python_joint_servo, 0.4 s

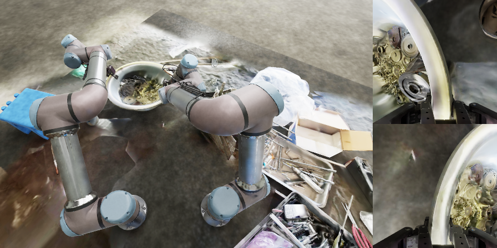R joints -30 -114 -100 -38 107 51, 636 25 121, 16 38 -91, 36 84 42, 30. L joints 138 -37 45 -92 -119 32, 785 381 119, 3 -50 -86, 29 83 -48, 30. Camera -105 -47 974, 52 -3 -85, -3 -100 1
right.servo_j([-0.518, -1.993, -1.743, -0.658, 1.868, 0.891])
right.gripper.move(0.030)
left.servo_j([2.414, -0.640, 0.786, -1.613, -2.085, 0.550])
left.gripper.move(0.030)

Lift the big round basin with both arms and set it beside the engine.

right.servo_j([-0.520, -2.024, -1.751, -0.615, 1.869, 0.889])
right.gripper.move(0.000)
left.servo_j([2.415, -0.623, 0.795, -1.651, -2.087, 0.549])
left.gripper.move(0.000)
